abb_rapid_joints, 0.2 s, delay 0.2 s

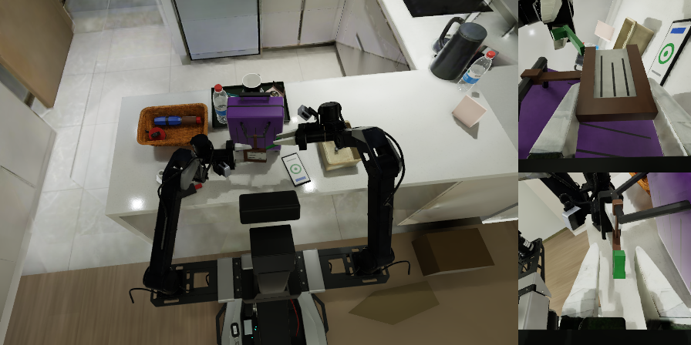R joints 12 123 -72 -16 66 -11, 415 -76 224, 13 96 -23, 89 -22 -41, 31. L joints -19 148 -69 -76 -76 72, 411 30 144, -6 -100 0, -41 2 -91, 58. Camera -141 27 1065, 46 -3 -89, -10 -100 -2
T_ROB_R: MoveAbsJ [12.1,123.4,-71.8,-15.9,65.7,-11.5], vmax, fine, tool0;
T_ROB_R: g_MoveTo 31.3;
T_ROB_L: MoveAbsJ [-18.5,148.2,-69.4,-75.9,-75.6,71.8], vmax, fine, tool0;
T_ROB_L: g_MoveTo 57.9;

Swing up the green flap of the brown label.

T_ROB_R: MoveAbsJ [10.5,122.4,-71.7,-13.3,66.6,-13.3], vmax, fine, tool0;
T_ROB_R: g_MoveTo 31.9;
T_ROB_L: g_MoveTo 17.4;
